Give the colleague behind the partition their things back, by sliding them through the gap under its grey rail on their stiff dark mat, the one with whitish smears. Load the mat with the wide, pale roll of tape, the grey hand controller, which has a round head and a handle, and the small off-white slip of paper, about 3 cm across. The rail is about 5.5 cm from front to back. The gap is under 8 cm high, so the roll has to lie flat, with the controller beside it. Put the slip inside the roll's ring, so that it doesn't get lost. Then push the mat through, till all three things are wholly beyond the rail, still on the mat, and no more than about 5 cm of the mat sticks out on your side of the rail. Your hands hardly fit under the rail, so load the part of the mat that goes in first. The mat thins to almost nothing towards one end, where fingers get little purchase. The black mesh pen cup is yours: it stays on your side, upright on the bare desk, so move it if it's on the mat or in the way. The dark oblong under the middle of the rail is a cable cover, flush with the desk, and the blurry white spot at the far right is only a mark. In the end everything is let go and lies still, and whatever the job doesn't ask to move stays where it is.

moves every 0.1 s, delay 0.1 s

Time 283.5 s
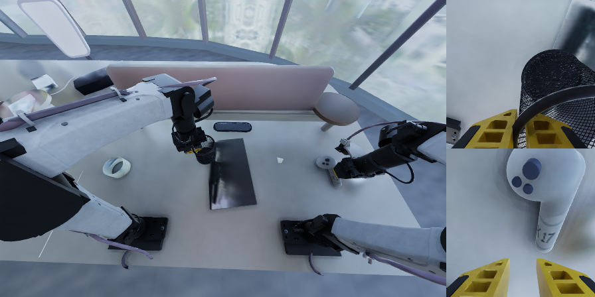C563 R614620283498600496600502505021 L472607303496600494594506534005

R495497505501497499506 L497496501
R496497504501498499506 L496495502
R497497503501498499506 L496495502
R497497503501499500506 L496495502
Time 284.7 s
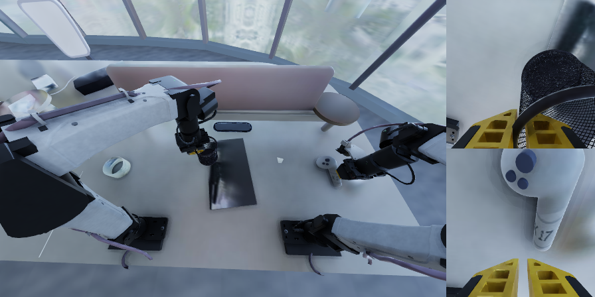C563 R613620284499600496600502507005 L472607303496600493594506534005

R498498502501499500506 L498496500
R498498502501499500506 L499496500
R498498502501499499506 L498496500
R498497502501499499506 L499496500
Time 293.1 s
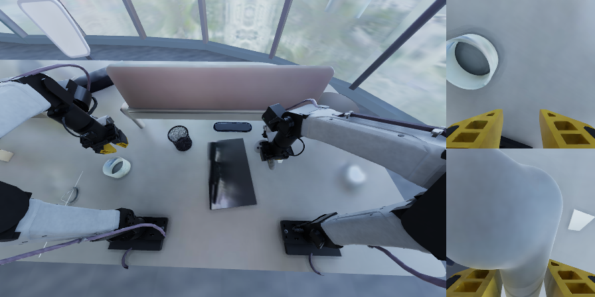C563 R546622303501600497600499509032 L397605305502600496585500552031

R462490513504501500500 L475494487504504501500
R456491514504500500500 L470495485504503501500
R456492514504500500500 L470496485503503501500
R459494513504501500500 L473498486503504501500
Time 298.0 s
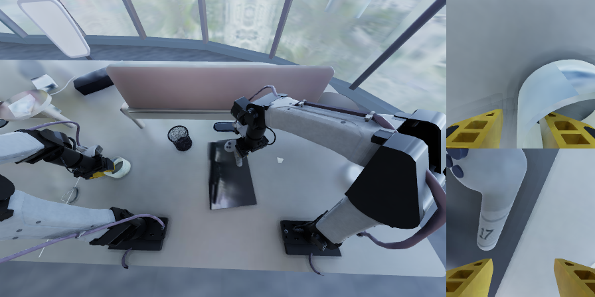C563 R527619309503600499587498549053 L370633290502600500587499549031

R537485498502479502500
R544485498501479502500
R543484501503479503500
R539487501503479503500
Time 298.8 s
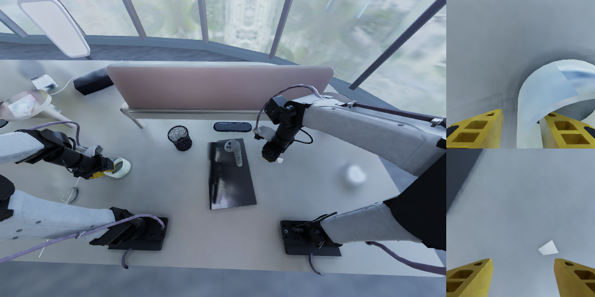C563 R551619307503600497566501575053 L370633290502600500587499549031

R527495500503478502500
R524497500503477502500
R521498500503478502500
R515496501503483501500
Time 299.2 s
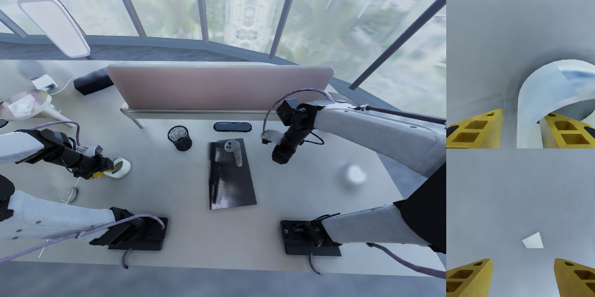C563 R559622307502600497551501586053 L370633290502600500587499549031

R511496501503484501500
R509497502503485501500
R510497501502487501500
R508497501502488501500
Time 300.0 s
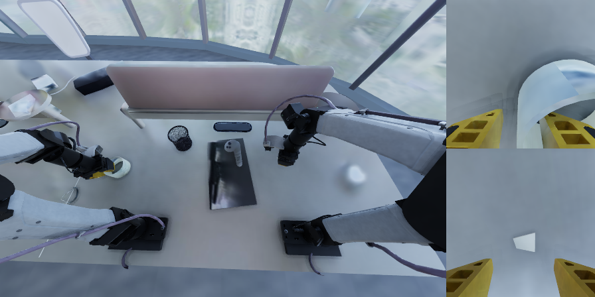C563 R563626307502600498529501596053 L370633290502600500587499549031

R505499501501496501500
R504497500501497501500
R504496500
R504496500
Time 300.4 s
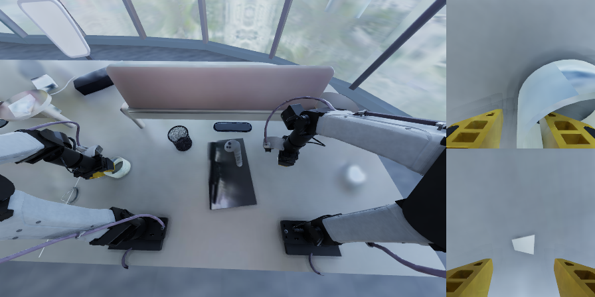C563 R563627307502600499525501597053 L370633290502600500587499549031

R504495500
R504495501
R504495501
R504495501
R504495501
R504495501
R503495500
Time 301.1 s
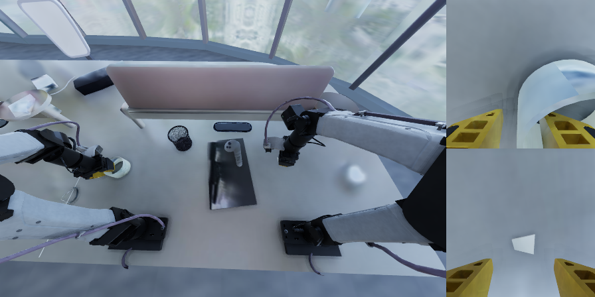C563 R563627307502600499525501597053 L370633290502600500587499549031

R501495500
R500495500
R500495500
R500495500
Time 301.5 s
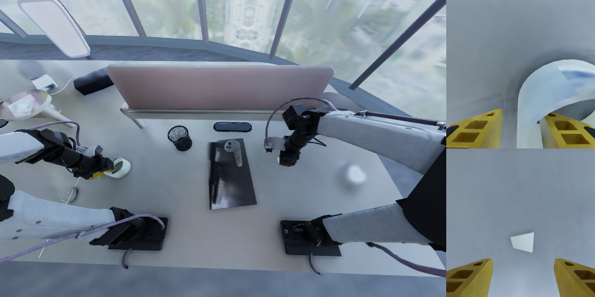C563 R564627307502600499524501597053 L370633290502600500587499549031

R500495500
R500495500
R499495500
R499497500
R499498500
hold
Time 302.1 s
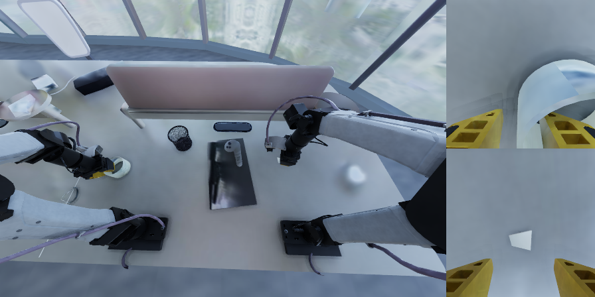C563 R564626307502600500524499597053 L370633290502600500587499549031

hold
R499507498500501500495 L500500500500500500495
R500514497500501500495 L500500500500500500495
R501519495499501500494 L500500500500500500491
R501520496 L500500500500500500491
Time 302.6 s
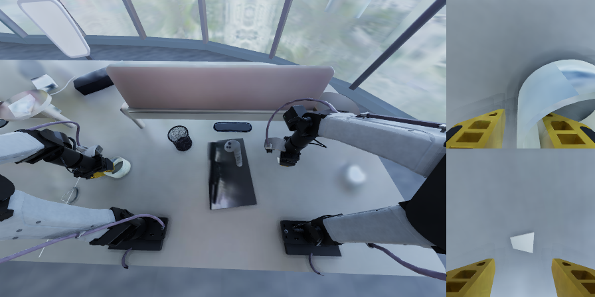C563 R564628306502600501524499597048 L370633290502600500587499549025

R500516497 L500500500500500500491
R500517496 L500500500500500500491
R500518497 L500500500500500500492
R500518496496501500500 L500500500500500500494
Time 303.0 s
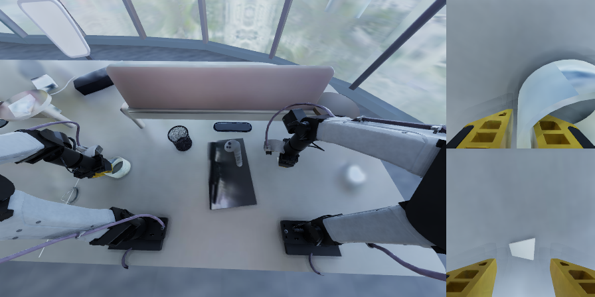C563 R564632307501600503524497597046 L370633290502600500587498549009

R500518496496501500500 L500500500500500500495
R500517497497501500500 L500500500500500500495
R500516496497501500500 L500500500500500500495
R500517496497501500500 L500500500500500500495
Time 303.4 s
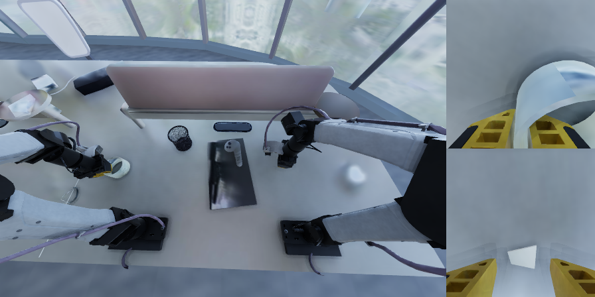C563 R564634306501600502524497597046 L370633290502600500587499549007

R500517496497501500500 L500500500500500500506
R500515496496501500500
R500512495496501500500
R500510497497501500500
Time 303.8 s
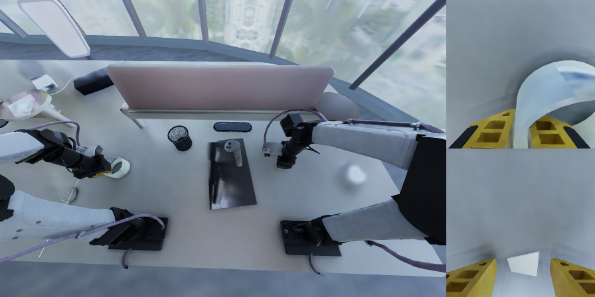C563 R564636306501600502525498597046 L370633290502600500587499549007

R500509497497501500500
R500509497497501500500
R500509497497501500500
R500509497497501500500
R500509497497501500500
R499507497
R499507497
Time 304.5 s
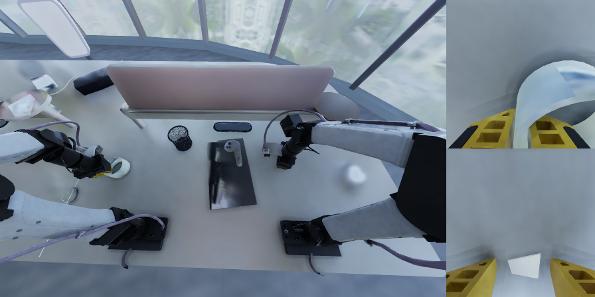C563 R565637306501600501525498597046 L370633290502600500587499549007

R499507497
R499507497
R499507497
R500507497
R499507497
R499507497
R499507497
R499507497
R499504497498500500495 L500486500
R499502497498500500495 L500472500
R500502498498500500491 L507462503
R500501498498500499491 L510455511505500505500
R500501499498500499491 L514455513506499506500
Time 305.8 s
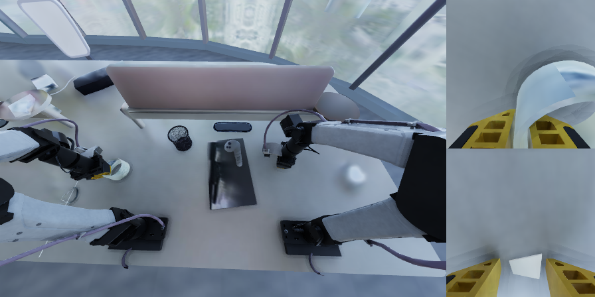C563 R564637306501600501525499597036 L373629287506600496587497549007

R500501500499500499491 L523463513505499505500
R500501501499500499491 L529471512505498504500
R500501501499500499491 L531477510504498503500
R500501501499500499491 L537483505503497501500
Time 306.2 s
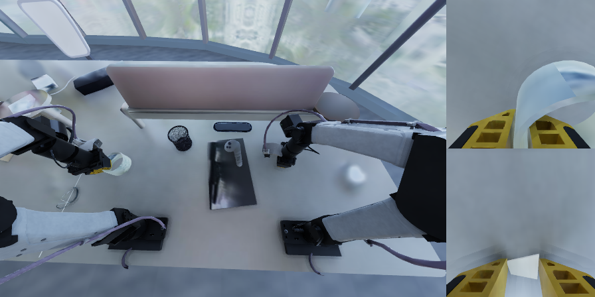C563 R564637305501600500525500597026 L382618290502600499588499547007

R500501501500500499495 L542489501501496500500
R500501501500500499495 L539492500500496500500
R500501500499500499495 L538492500501495500500
R500501500499500499506 L540493500501495500500
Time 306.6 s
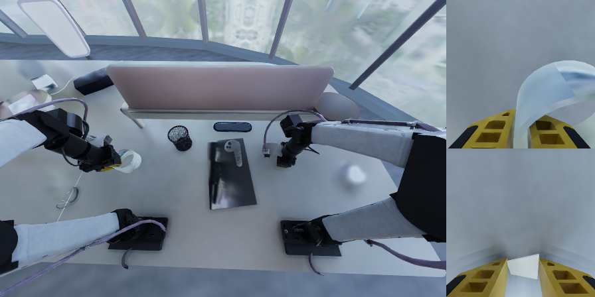C563 R564637305501600500525500597026 L395615292501600501589499546007

L534494499500495500500
L535494499500495500500
L537494499500495500500
L530495498500496500500
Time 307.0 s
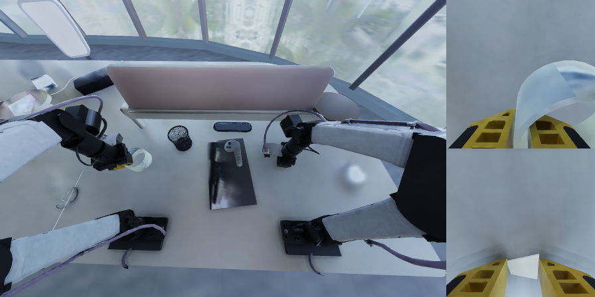C563 R564637305501600500525500597026 L409613292501600501589499546007

L530494498501495500500
R500501502 L535495498500495500500
L540495498500495500500
L539495498500494500500
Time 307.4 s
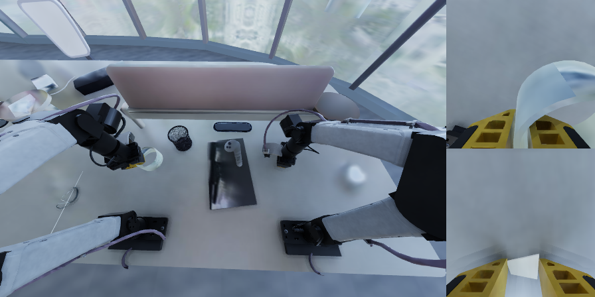C563 R564637305501600499525500597026 L420612293501600501589498545007

L536495499500494501500
L534495500501494501500
L531496502501494501500
L530496504502494500500
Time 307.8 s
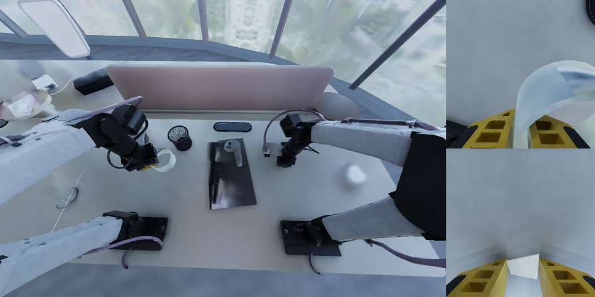C563 R564637305501600499525501597026 L431612291501600500589499546007

L527498506502494501500
L526499507502495501500
L524501510502495501500
L521501511503496500500
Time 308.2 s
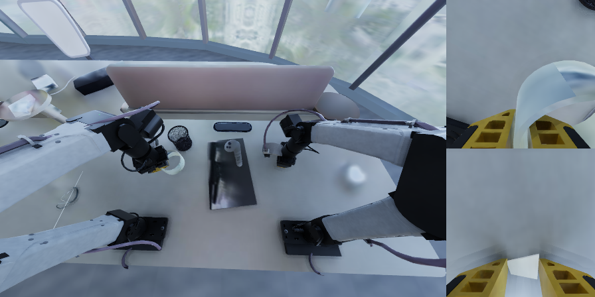C563 R564637305501600499525501597026 L440614290501600498588500547007

L514498512504496500500
L512499511504497500500
L511501510503498500500
L510502509503499501500
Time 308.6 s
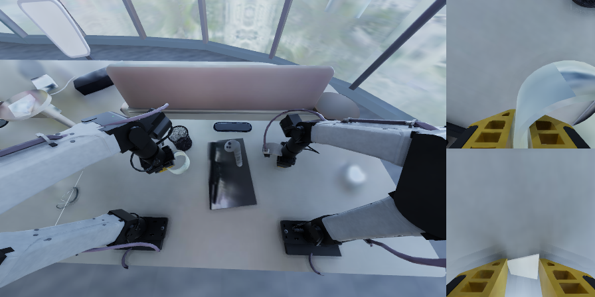C563 R564637305501600499525501597026 L444615291501600499587499549007

L507504507
L505505506
L502506504
L500509502
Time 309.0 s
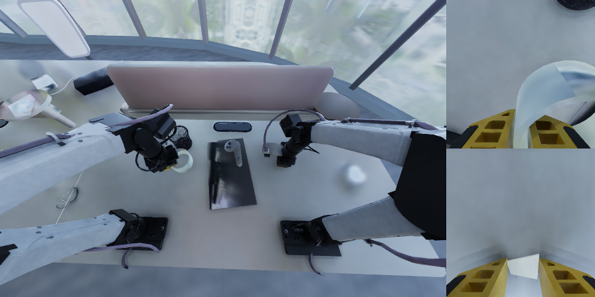C563 R564637306501600499525501597026 L447616292502600502587497549007

L499511500
L499509499
L499506499
L499504500
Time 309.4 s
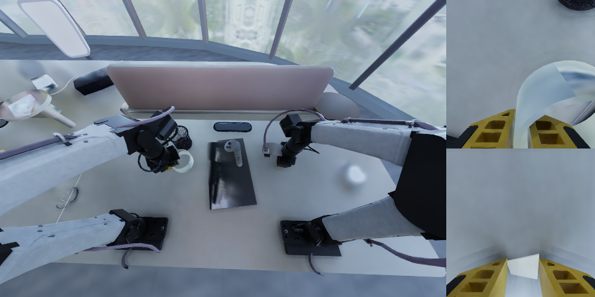C563 R564637306501600499525501597026 L447618292502600502587497550007

L499503501
L499503500
L499503500
L499503501
L499503501
L499503500
L499503501
L499503500
L499503501
L499503501
R500488499 L499503501
R500474499 L499503501
R488462501502509500500 L499503500
R476453508506517501500 L499502501
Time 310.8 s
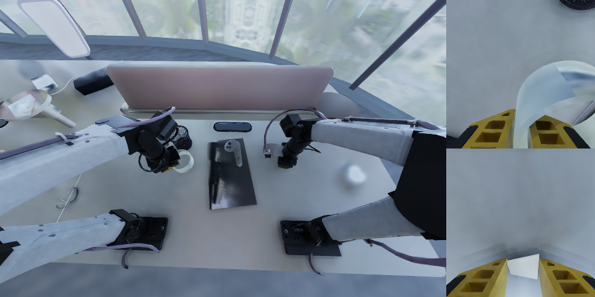C563 R565635303503600494526505597026 L447619292502600501587498550007

R463456509508520501500
R457464508509519502500 L499501500
R459473504507518502500 L499501500
R459478501505516502500
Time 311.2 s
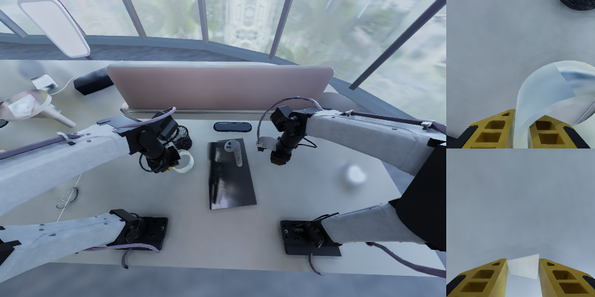C563 R553626304503600496541502591026 L447619293501600502587498550007

R457481501505515502500
R461486500504513502500
R461490498502513501500
R460491498501513501500
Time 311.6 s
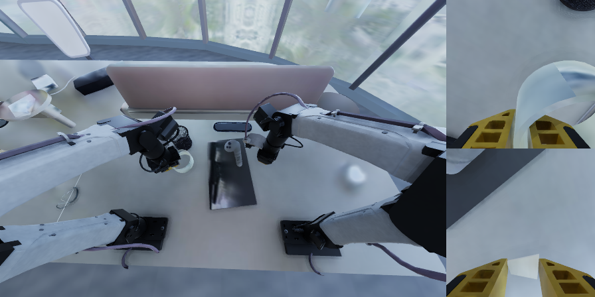C563 R541623304503600499549500587026 L447619293500600502587499550007

R464491499502512501500
R463491499503512502500
R461490498502513502500
R468491499502511502500
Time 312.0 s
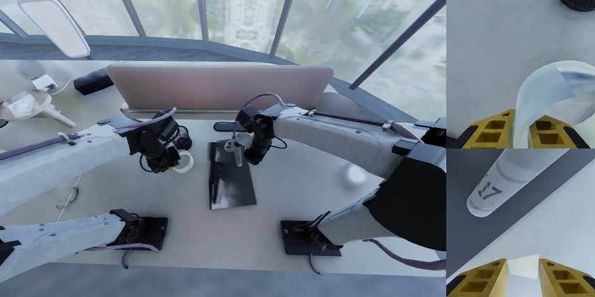C563 R529623303503600499557499582026 L447619293500600502587499550007

R466491499502510502500
R463491498502510501500
R457492498502510502500
R457494497502511502500
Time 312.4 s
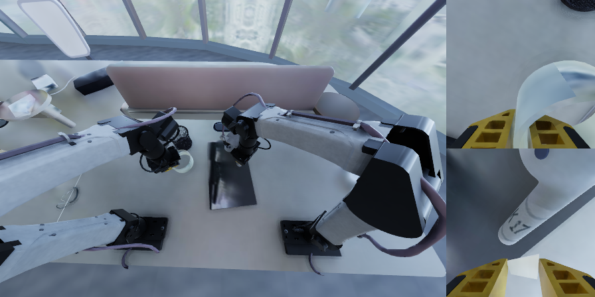C563 R517622303504600499564498577026 L447619293500600502587499550007

R461495497502512502500
R463496497501512502500
R466498497501513502500
R467500497501513502500
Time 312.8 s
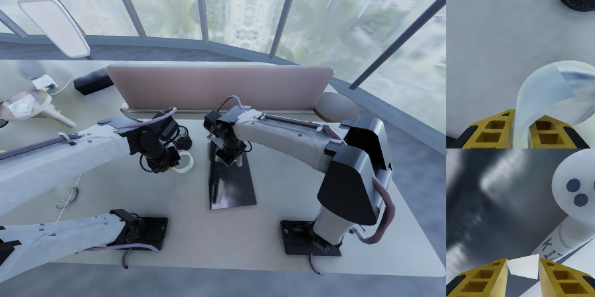C563 R505624302504600499571498570026 L447619293500600502587499550007

R472503497501514502500
R475505497501514502500
R482508497501514502500
R486509498501513502500
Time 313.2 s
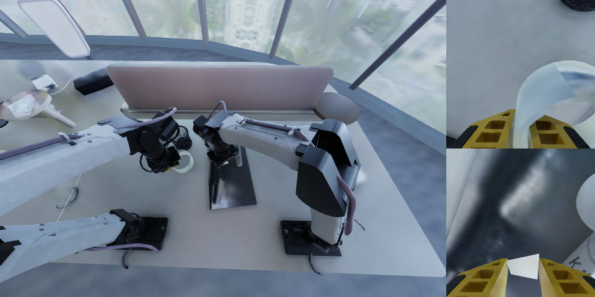C563 R498628301505600498580497560026 L447619293500600502587499550007

R489503499502509503500
R493503499501505502500
R495503498501503502500
R496505497
